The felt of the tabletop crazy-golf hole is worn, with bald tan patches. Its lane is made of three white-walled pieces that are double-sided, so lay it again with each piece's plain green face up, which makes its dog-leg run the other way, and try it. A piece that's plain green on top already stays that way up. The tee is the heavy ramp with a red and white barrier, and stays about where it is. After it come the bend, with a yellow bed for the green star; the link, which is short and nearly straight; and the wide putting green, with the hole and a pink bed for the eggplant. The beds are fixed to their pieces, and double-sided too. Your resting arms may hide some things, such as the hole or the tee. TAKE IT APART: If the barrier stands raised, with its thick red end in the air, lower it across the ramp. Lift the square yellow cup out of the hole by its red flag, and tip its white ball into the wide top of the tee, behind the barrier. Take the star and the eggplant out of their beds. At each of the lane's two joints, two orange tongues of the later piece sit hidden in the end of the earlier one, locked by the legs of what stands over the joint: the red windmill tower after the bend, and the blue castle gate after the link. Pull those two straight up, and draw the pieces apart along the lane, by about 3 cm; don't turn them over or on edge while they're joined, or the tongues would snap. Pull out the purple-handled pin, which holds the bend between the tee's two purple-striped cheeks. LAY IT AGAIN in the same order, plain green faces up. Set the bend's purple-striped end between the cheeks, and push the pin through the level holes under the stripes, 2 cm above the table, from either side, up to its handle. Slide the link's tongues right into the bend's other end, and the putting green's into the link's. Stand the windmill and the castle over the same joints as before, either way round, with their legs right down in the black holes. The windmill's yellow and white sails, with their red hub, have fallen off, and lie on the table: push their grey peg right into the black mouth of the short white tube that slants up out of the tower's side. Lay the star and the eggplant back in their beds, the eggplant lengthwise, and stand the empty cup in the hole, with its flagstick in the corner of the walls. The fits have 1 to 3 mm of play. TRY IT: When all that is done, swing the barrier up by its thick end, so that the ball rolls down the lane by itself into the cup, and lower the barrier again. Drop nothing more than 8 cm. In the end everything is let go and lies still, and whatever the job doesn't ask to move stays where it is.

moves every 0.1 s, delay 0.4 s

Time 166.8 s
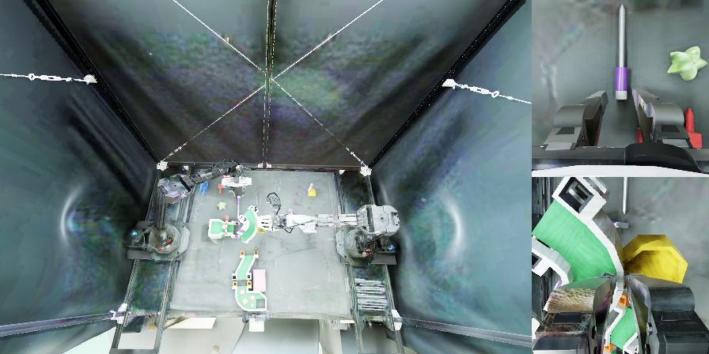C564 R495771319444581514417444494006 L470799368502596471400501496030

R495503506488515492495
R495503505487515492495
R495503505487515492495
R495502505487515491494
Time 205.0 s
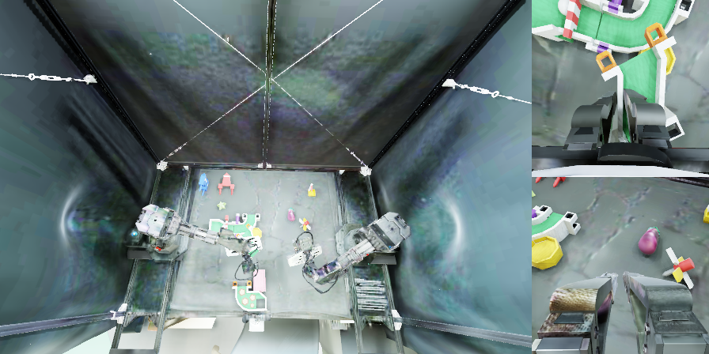C564 R538777305471558576406499465004 L481782302497598520594496533006

R501503500 L510493520498475497495
R501502501 L510493520498475498495
R501503500 L510493520498474498495
R501503501 L510493521498474498495
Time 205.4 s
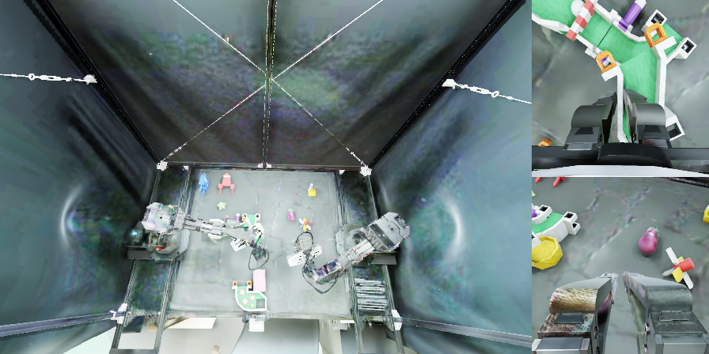C564 R538778305471558576406499465004 L483781311492598515578497563006

R501503500 L510493521498474498495
R501503500 L510493520498475498495
R486509499 L511493520498475498495
R471515497 L510493521498475498495
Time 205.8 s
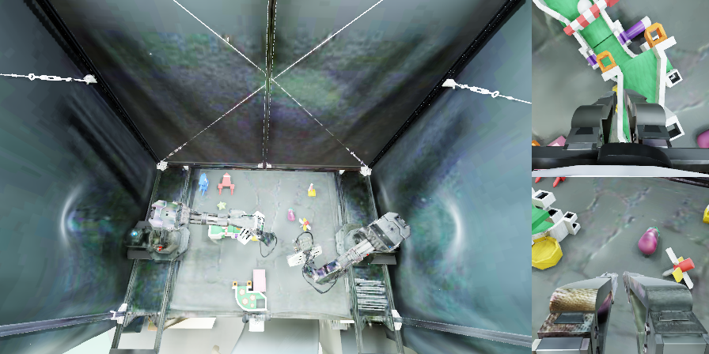C564 R538778305471558576406499465004 L485781319488599510553498585006

R456520497 L510493521498474498495
R448523499 L510493521499474499495
R445525499 L511494522499474499495
R445526498 L511494522499475499495
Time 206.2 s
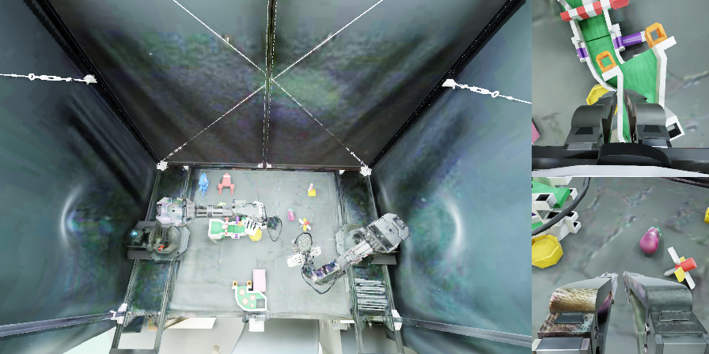C564 R536779305471558576407500464004 L487781327485599504522499597006

R444525498 L511494522499475499495
R444525499500501500500 L511495522499475499495
R447524502 L511495522499475499495
R449523502 L511495522499475499495
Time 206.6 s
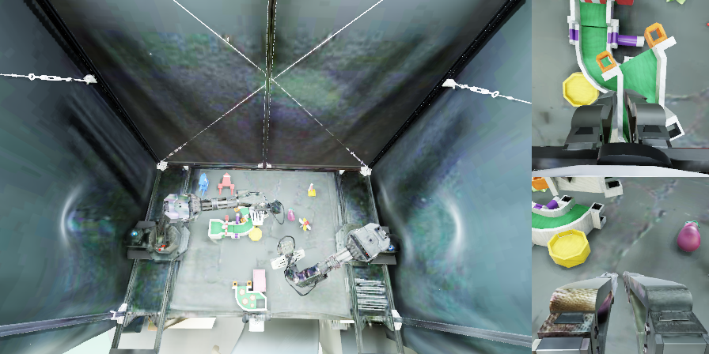C564 R519787303471558576406500465004 L489782336483599498488500599006

R462521510500501502500 L511496522498475500495
R474518517 L511497523498475500495
R485509515 L511500523499474501495
R492502509 L511501523499475500495
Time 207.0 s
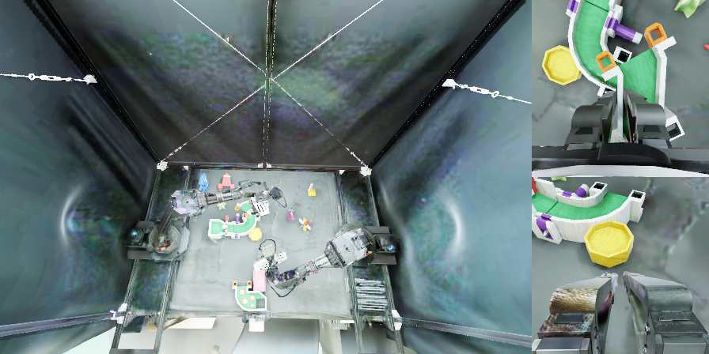C564 R500797302472558577406501465004 L492783345483598491457501590006

R495497503 L512510524499475500495
R496496502 L513517524499475500495
R496497501 L510528517499483500495
R496496501 L507534509500490499495
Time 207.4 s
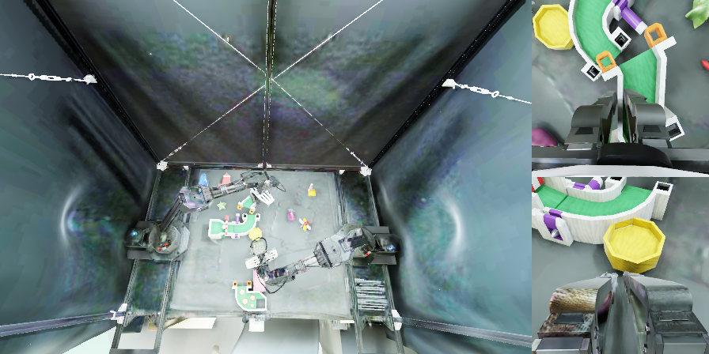C564 R493803306472558577406501465004 L494786354484597484429501571006

R497498501 L507521501500496498495
R498498502 L505506497
R498499502 L504496496
R498499502 L503494497
